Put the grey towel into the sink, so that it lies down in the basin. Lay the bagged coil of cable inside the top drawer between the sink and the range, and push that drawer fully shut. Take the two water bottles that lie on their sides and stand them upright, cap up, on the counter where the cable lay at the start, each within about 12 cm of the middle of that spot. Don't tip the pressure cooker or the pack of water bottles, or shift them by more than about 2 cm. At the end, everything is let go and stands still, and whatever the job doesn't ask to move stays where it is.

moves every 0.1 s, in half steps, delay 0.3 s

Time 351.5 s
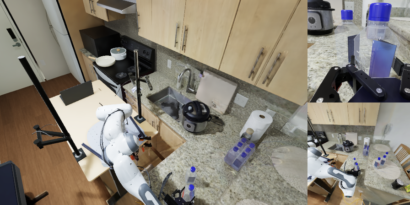C541 R561779342569509571572498431073e454699369

R500512514506496501490
R498514516506496501490
R498516516506496501490
R500516517504496502490
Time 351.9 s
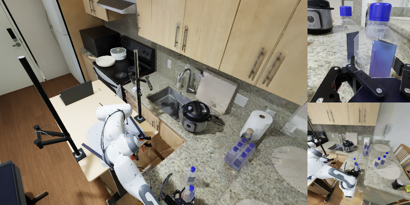C541 R561781342570509571572498430073e455701369

R501516516505496504490
R501516516505496504490
R501516516505496504490
R500516517505496504490
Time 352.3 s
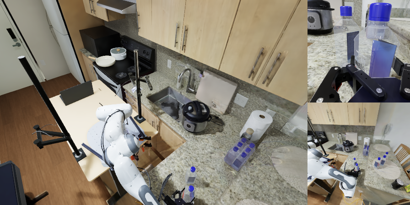C541 R561781341570508571572498430073e455702369

R500516517503496505490
R500516517503496505490
R500516514503496505490
R499516513502498506490
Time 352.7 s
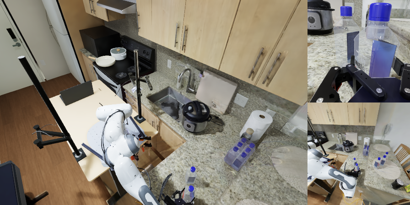C541 R561781341569507572572498431073e455703369

R497516509502498506490
R495516506
R496516505
R495516503
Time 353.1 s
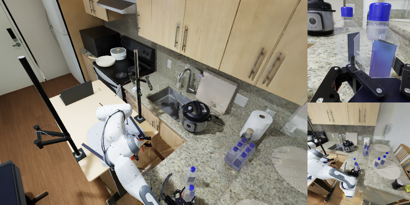C541 R562781343569506573573498431073e455704369

R495516503
R495516503499500503516
R495516503499500503516
R495516503499500503516
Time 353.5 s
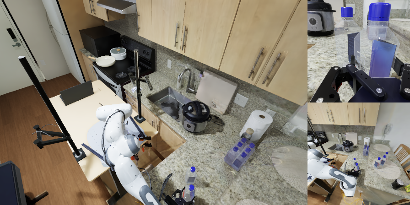C541 R562781343568506573573499432073e455704369

R496510501499500503510
R498500494
R499494488
R501490487
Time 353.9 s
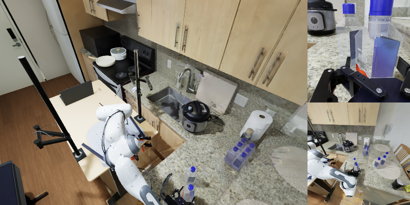C541 R561784345567506574574501432088e456705369

R500492490
R499494496
hold
hold
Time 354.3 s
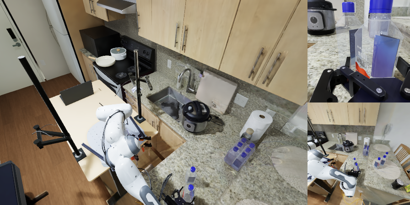C541 R561784344568507573573500432089e456705369

R485494488
R471490476
R460484462
R450478454
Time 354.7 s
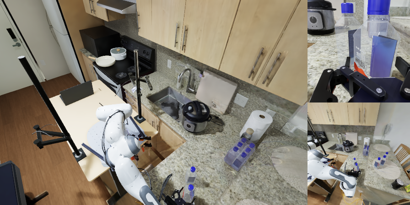C541 R561784343568507573573500432089e455705369

R445452455
R445432455
R451400463
R458378470
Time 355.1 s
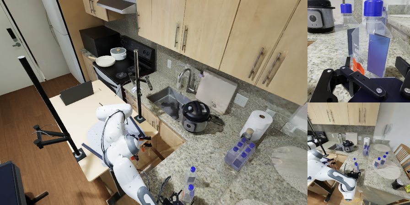C541 R557782338569509572572500431089e454704368

R464364479
R467356486
R472394502
R479436512505498497500
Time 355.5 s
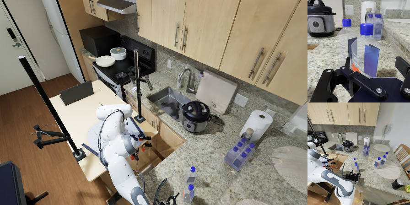C541 R552772331569509572572500431089e451701367

R485472520507500495500
R490492524508500494500
R492496520508500494500
R493494514505500494500
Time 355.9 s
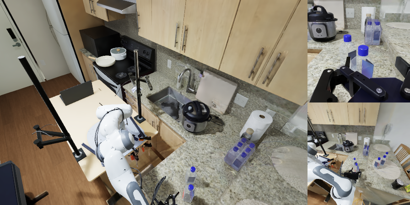C541 R549755326568512572573500432089e448690368

R494488509504500492500
R495488503503502493500
R498490501
R498492501
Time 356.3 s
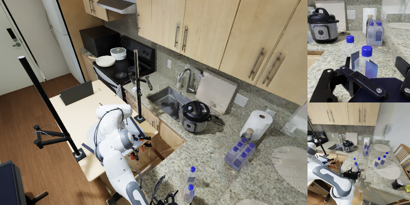C541 R548756329568510573573502432089e447689368

R501496502
hold
hold
hold
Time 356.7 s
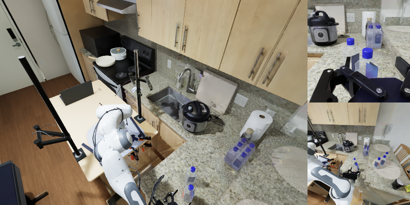C541 R547755329569507572573501431089e446689368

hold
hold
hold
hold
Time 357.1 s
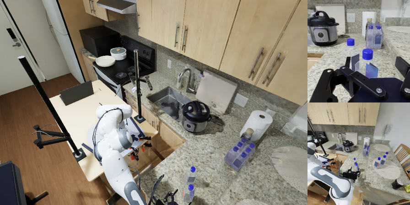C541 R547754329569507572573500431089e446688368

hold
hold
hold
hold
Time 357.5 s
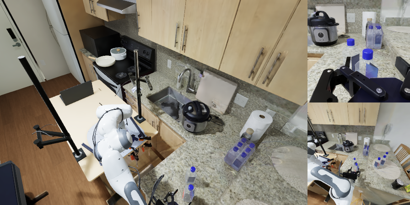C541 R547754329569507573573500431089e446688368

hold
hold
hold
hold
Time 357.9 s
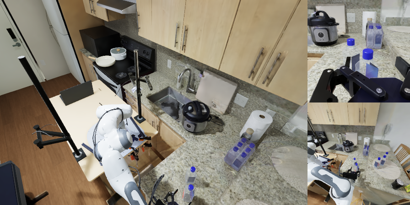C541 R547754329568507573573500431089e446688368

done
